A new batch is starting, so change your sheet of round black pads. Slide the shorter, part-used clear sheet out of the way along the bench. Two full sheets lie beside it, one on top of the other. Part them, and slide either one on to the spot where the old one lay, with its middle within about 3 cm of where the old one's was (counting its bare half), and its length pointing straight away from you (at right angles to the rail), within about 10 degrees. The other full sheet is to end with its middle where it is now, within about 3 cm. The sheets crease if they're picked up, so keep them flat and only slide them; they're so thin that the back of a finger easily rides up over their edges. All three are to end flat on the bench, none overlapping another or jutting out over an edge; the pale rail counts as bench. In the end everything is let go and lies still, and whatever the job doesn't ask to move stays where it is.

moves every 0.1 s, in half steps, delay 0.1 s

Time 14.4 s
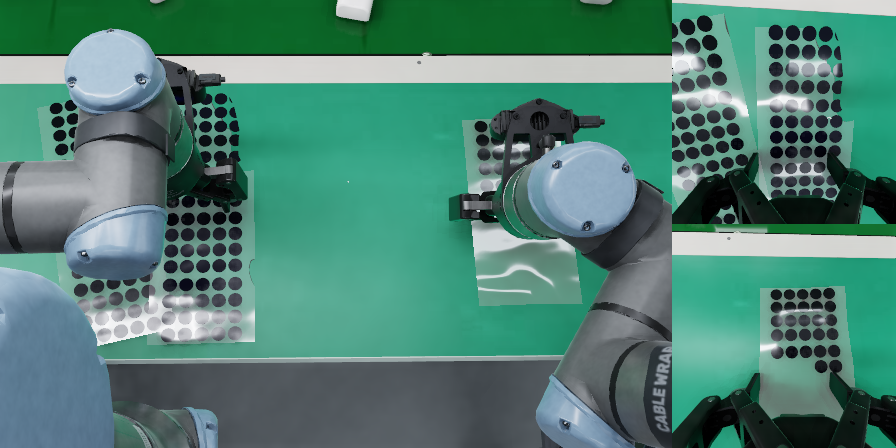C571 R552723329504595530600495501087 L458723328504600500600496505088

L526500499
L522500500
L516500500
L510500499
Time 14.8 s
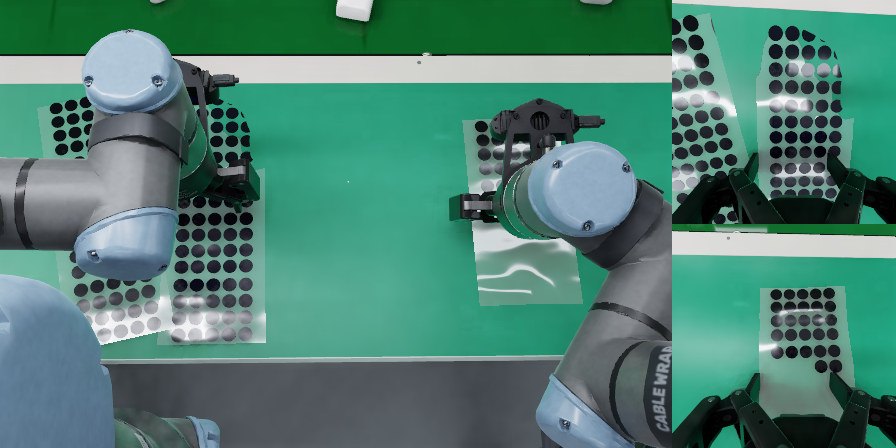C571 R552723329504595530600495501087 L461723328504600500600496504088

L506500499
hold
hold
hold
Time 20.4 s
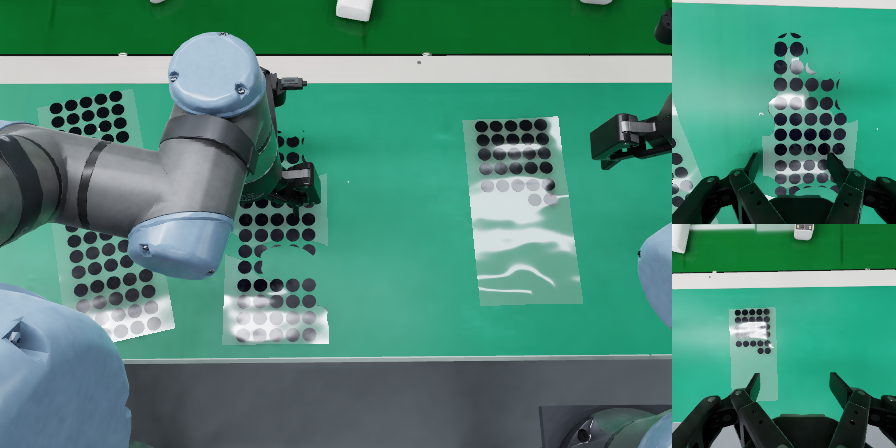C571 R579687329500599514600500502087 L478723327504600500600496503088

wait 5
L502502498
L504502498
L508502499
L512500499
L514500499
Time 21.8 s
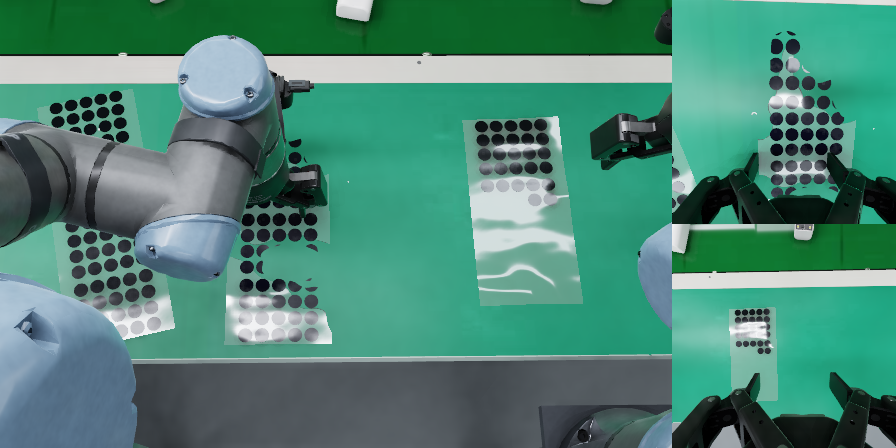C571 R579687329500599514600500502087 L480723327504600500600496503088

L532500501
L532500501
L534500501
L534498501
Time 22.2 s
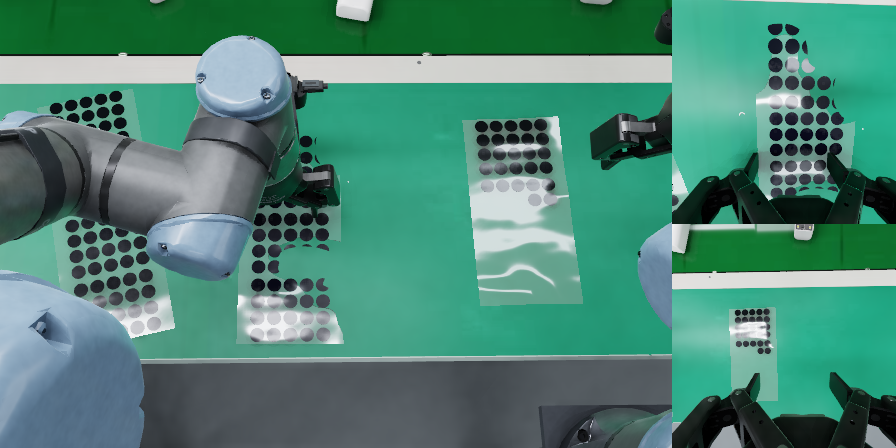C571 R579687329499599514600500502087 L484723327504600500600496503088

L534498501
L534498501
L534498501
L534500501
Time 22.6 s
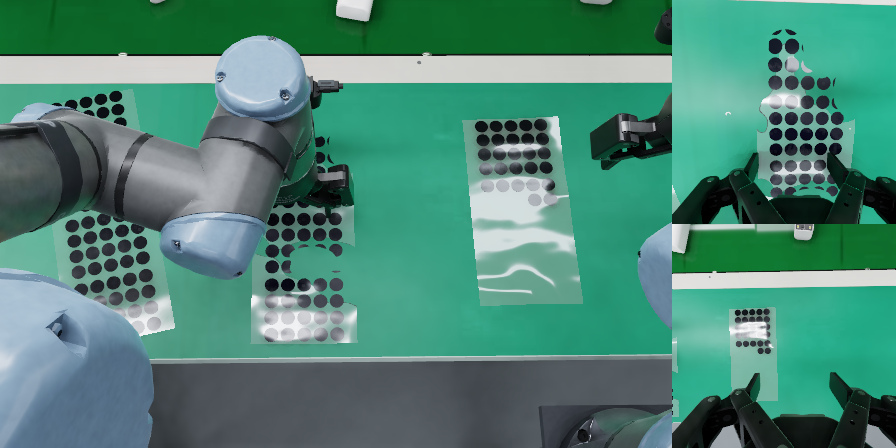C571 R579687329499599514600500502087 L488723327504600500600496503088

L534500501
L534500501
L534500501
L534498501
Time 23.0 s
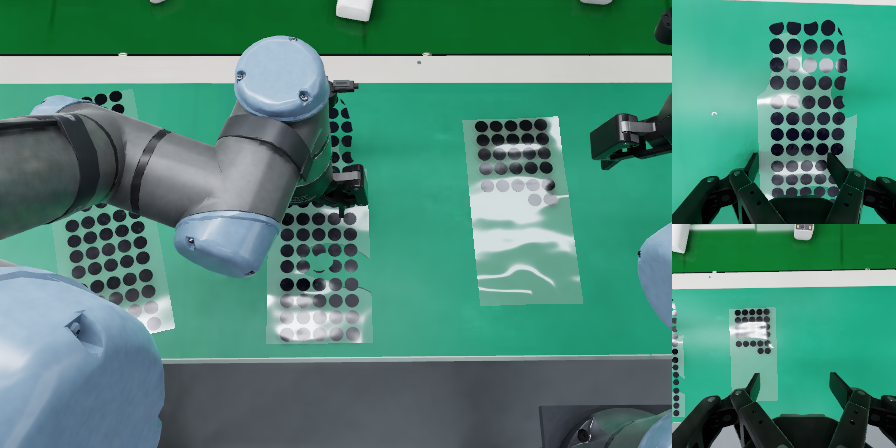C571 R579687329499599514600500502087 L492723327504600500600496503088

L534498501
L536498502
L534500501
L534500501
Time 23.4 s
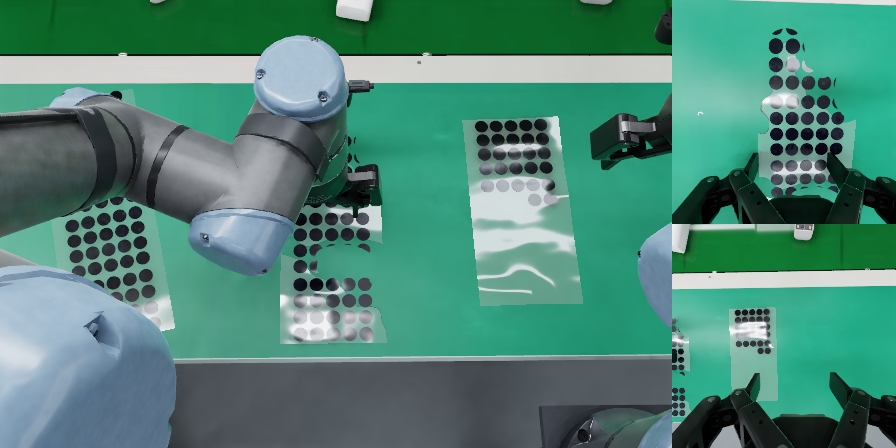C571 R579687329500599514600500502087 L496723327504600500600496503088

L534500501
L534500501
L536500500
L536500500
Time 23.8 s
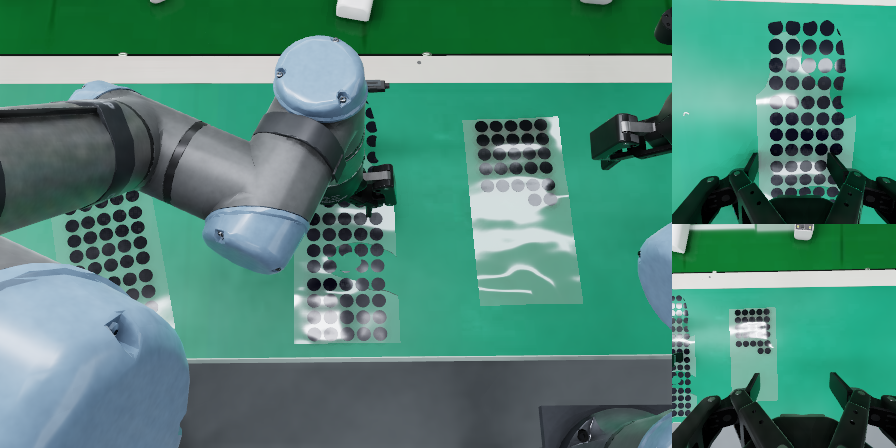C571 R579687329500599514600500502087 L500723327504600500600496503088

L536500500
L500500500
hold
L492500501
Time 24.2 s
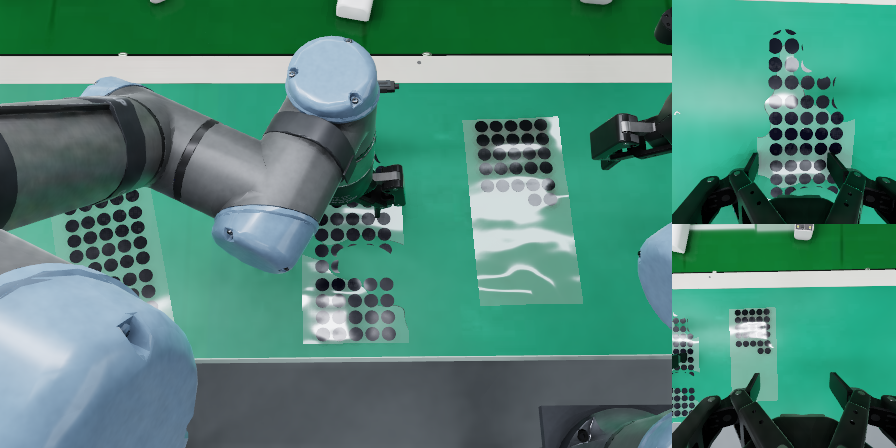C571 R579687329500599514600500502087 L502723327504600500600496503088

L492500501
L484500498
L476500498
L476500498
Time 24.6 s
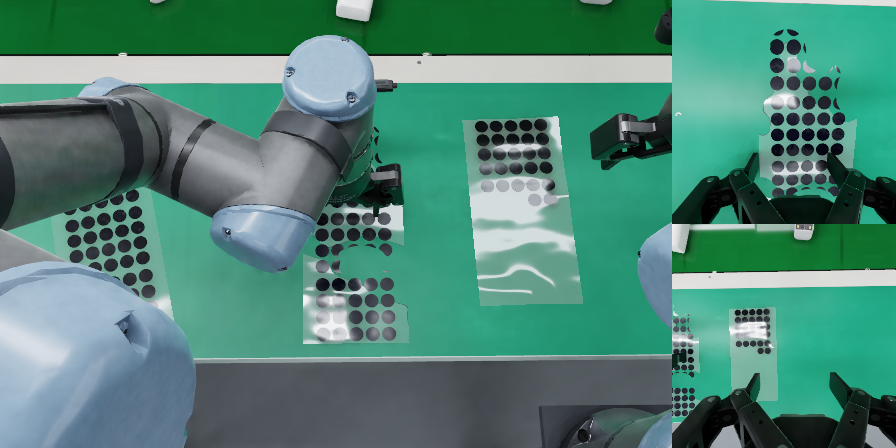C571 R579687329500599514600500502087 L501723328504600500600496502088

L480500498
L486500499
L492500499
L494500499
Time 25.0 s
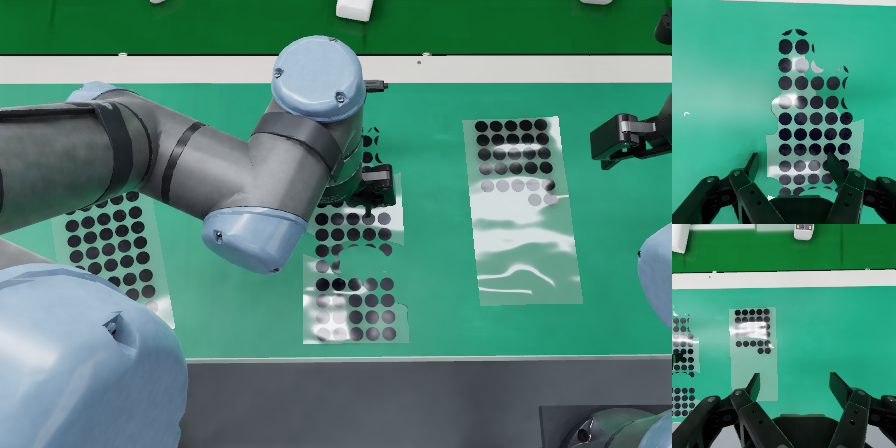C571 R579687329500599514600500502087 L499723327504600500600496502088

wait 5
L500498500
L500496500
L502496498
L504496498
L506496501
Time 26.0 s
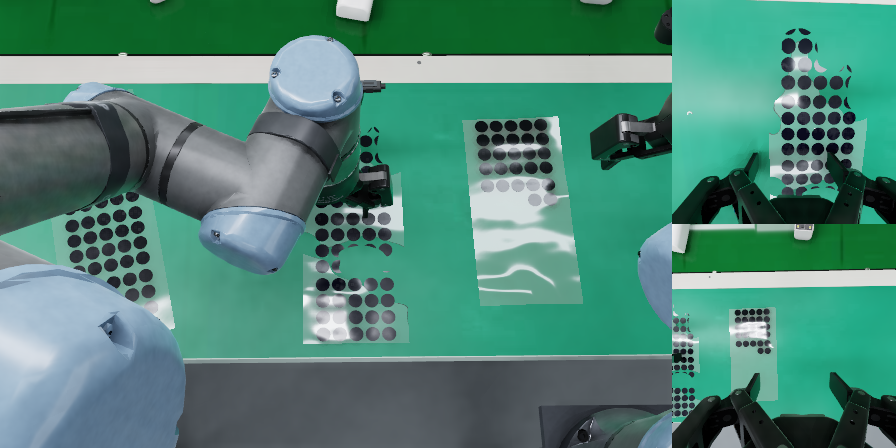C571 R579687329500599514600500502087 L498723327504600500600496503088

L510498501
L514498503
L518498504
L522498502
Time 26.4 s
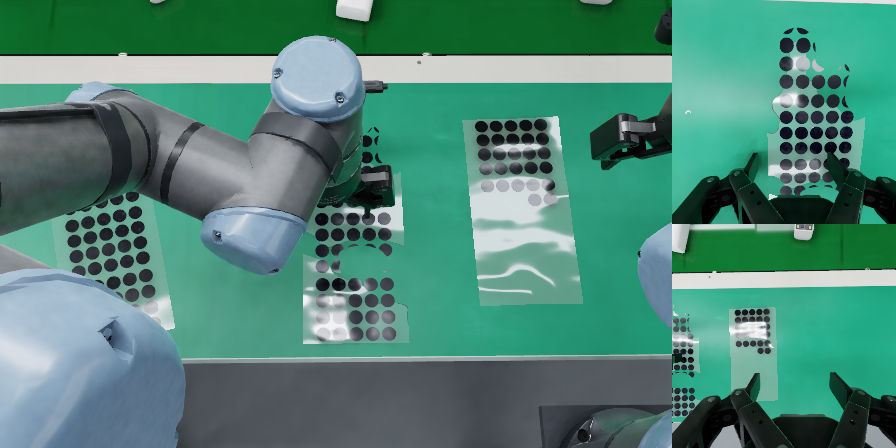C571 R579687329500599514600500502087 L499723327504600500600496503088

L524498502
L528498503
L530498503
L532500501
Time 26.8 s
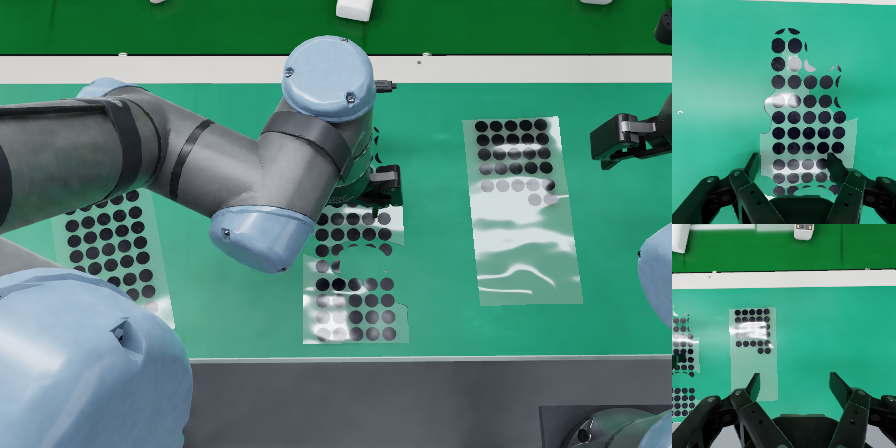C571 R579687329500599514600500502087 L502723327504600500600496503088

L532500501
L534500501
L534500501
L534498503
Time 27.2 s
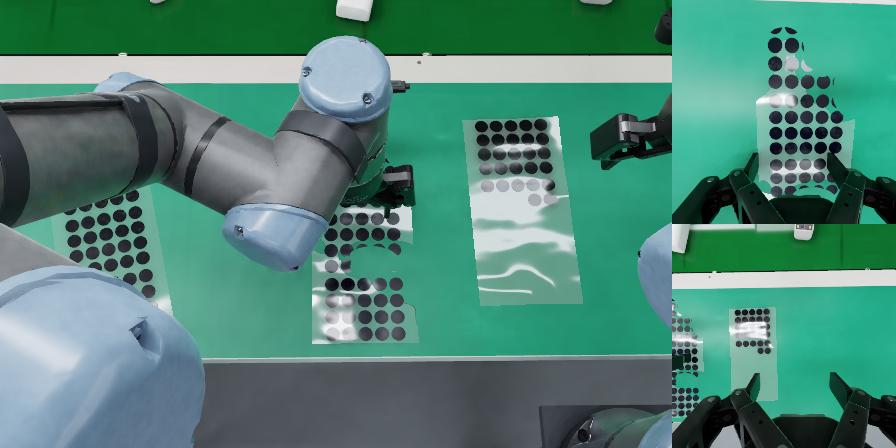C571 R579687329500599514600500502087 L505723327504600500600496503088

L534498503
L530498503
L526498503
L520498502
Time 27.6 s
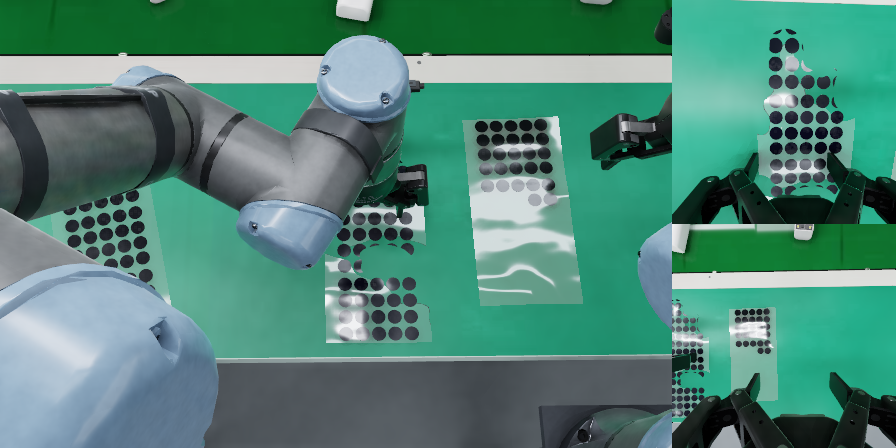C571 R579687329500599514600500502087 L508723327504600500600496503088

L514500501
L508500501
L506500501
L504500500
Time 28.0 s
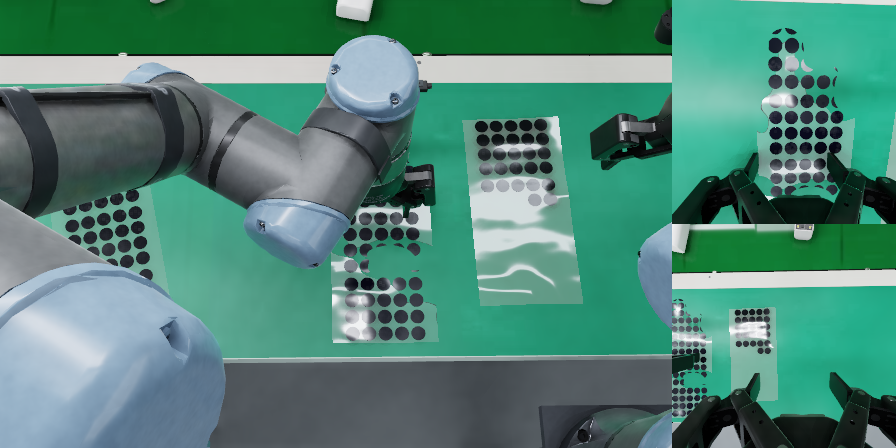C571 R579687329500599514600500502087 L510723327504600500600496503088

L504498502
L504498502
L504498502
hold
L502494500
L502492500
L498474502
L496456502
L472448499
L448448497500496500500
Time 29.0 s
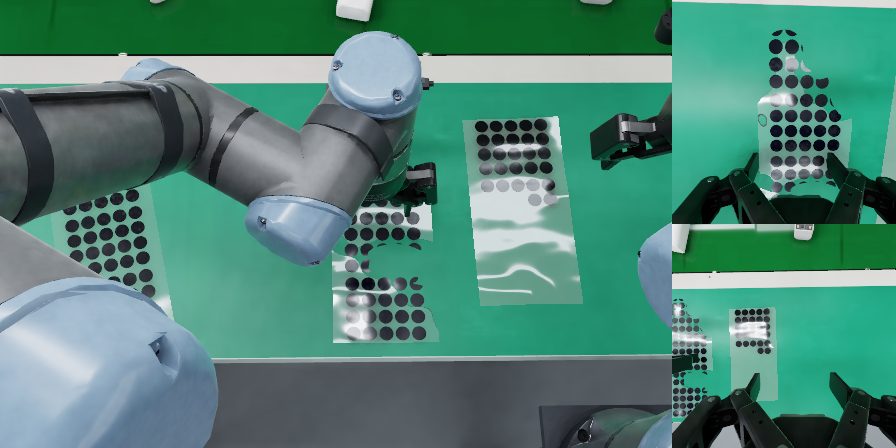C571 R579687329500599514600500502087 L510721327504600500600496503088

L404446492500492502500
L367446487500488504500
L337450484499484506500
L321454480499484506500
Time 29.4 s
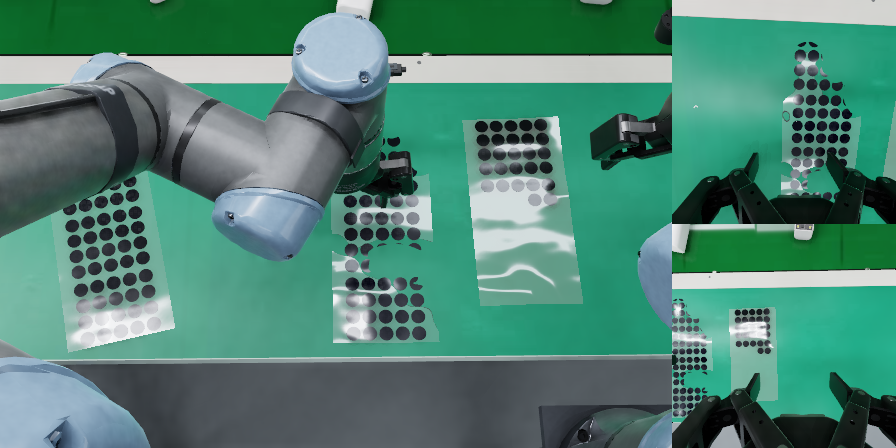C571 R579687329500599514600500502087 L500714327503600500600497505088

L311464477499482508500
L307472477499482508500
L305484477499482508500
L305494477499482506500
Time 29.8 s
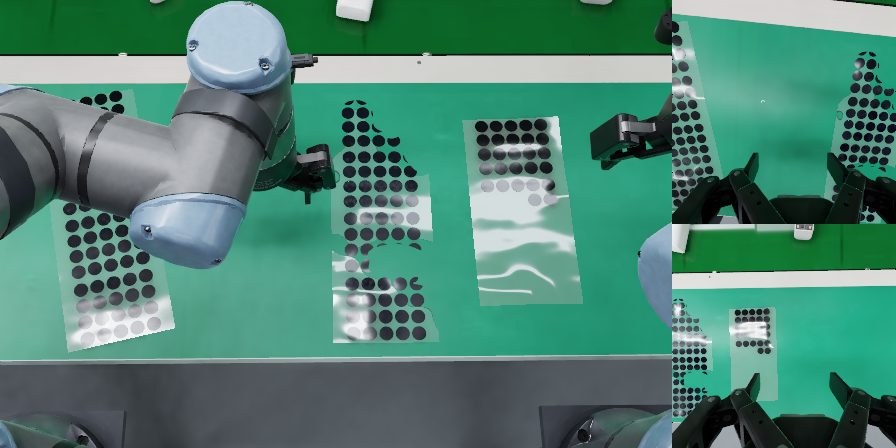C571 R579687329500599514600500502087 L478709325500600500599500513088

L305508477499480506500
L306518475499480506500
L329524477499482506500
L351526479499486506500
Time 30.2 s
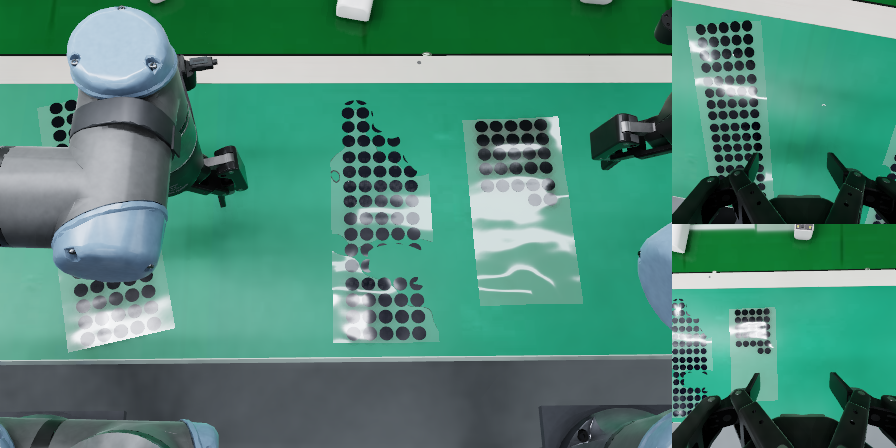C571 R579687329500599514600500502087 L452710322497600499598503521088

L397520486500490504500
L435514489500494502500
L464508494
L484504496
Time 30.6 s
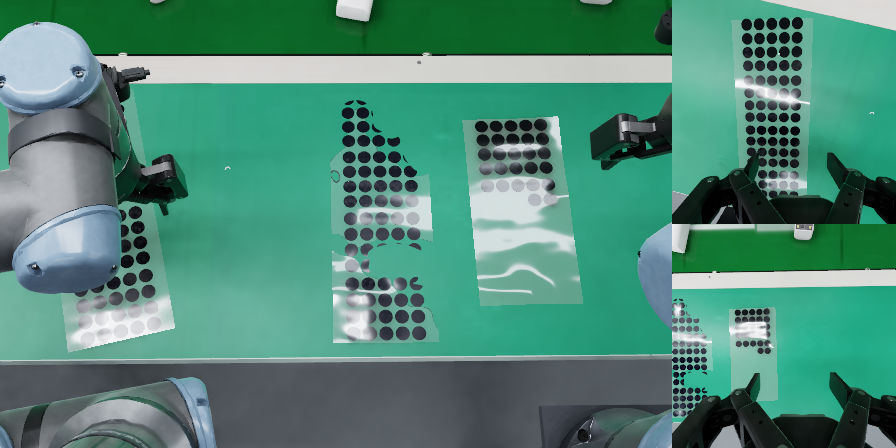C571 R579687329500599514600500502087 L441712321496600499597504525088

L492500499
hold
hold
hold
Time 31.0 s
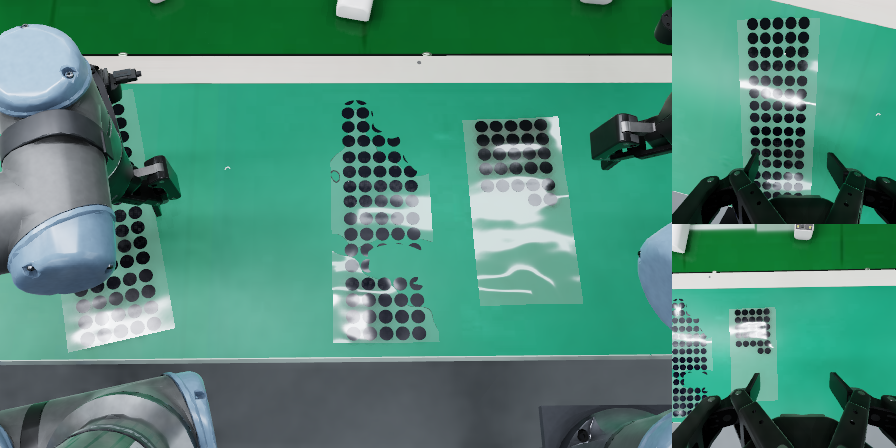C571 R579687329500599514600500502087 L439712321496600499597504526088

hold
L500506500
L500514500
L500526500
L498538498
L498544498
L498548498
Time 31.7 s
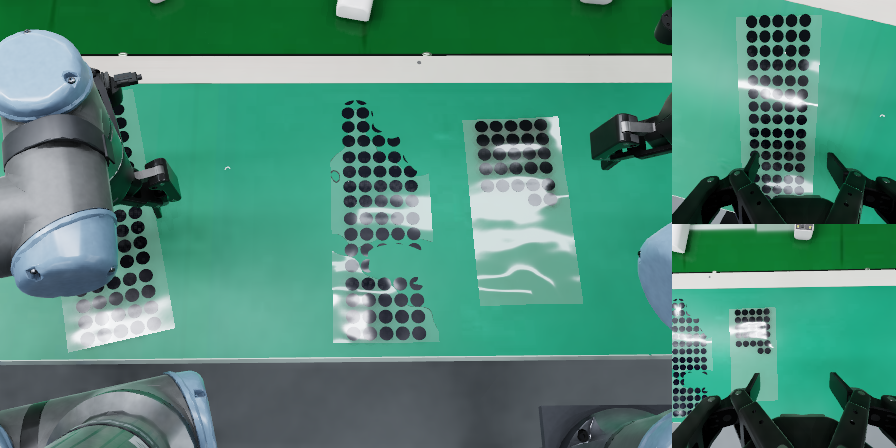C571 R579687329500599514600500502087 L439715321496600499597504526088

L498544500
L500540500
L500532500
L500526500
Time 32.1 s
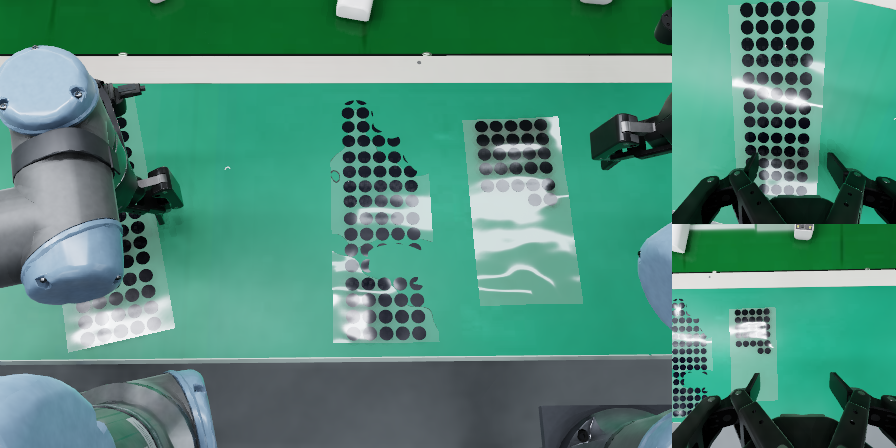C571 R579687329500599514600500502087 L439720321496600499597504526088

L500520498
L500514498
L500510498
L500506498
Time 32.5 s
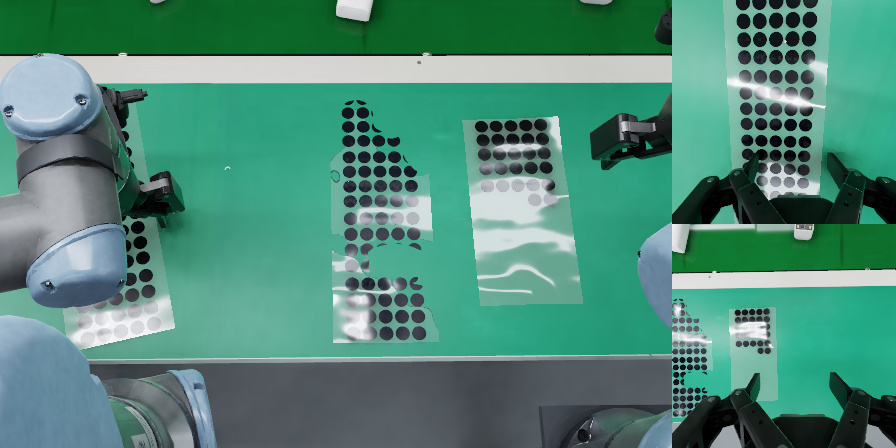C571 R579687329500599514600500502087 L439722321496600499597504526088

L500504500
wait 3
L498502500
L496502500
L494502499
L490502499
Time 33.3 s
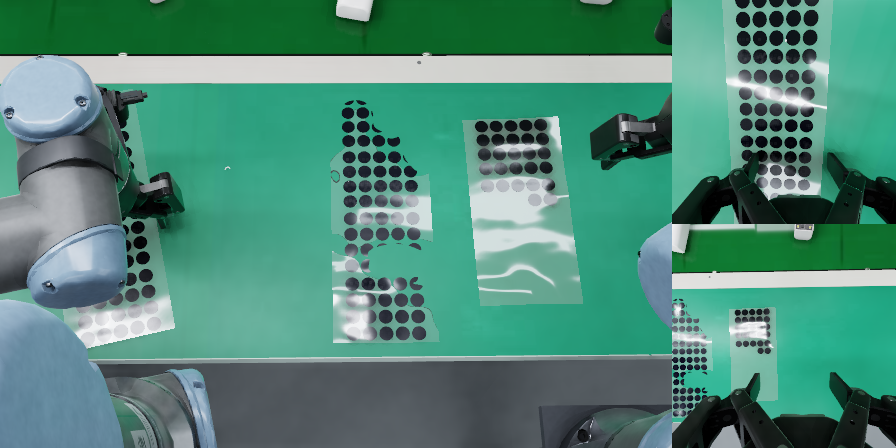C571 R579687329500599514600500502087 L438723321496600499597504526088

L486502499
L482502498
L480500500500502500500
L476500500
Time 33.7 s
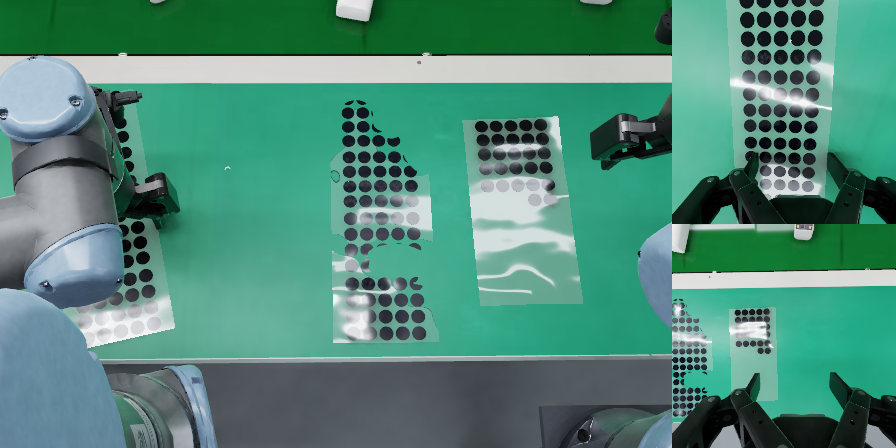C571 R579687329500599514600500502087 L437723320496600499597504526088

L474500501500504500500
L472500501
L470500501500506500500
L470500501
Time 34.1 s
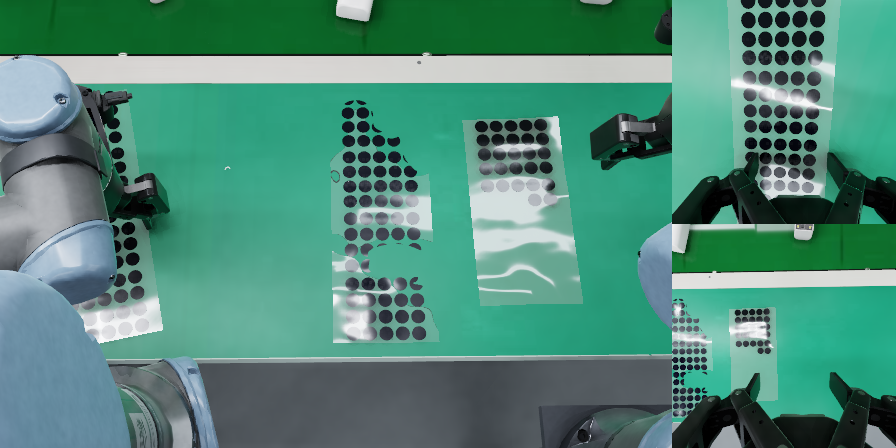C571 R579687329500599514600500502087 L434723321496600499597504524088

L470498501500506500500
L470498501
L470498501500506500500
L474500501
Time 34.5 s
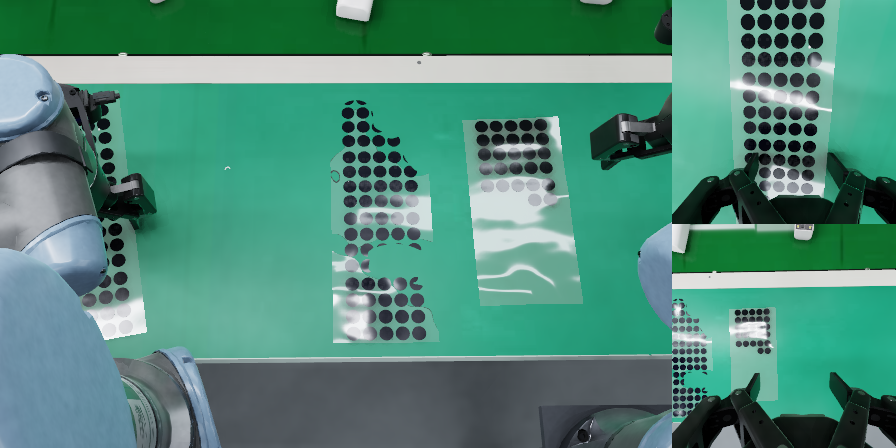C571 R579687329500599514600500502087 L430723321496600499597504522088

L478500500
L486500501
L492500499
L496500500
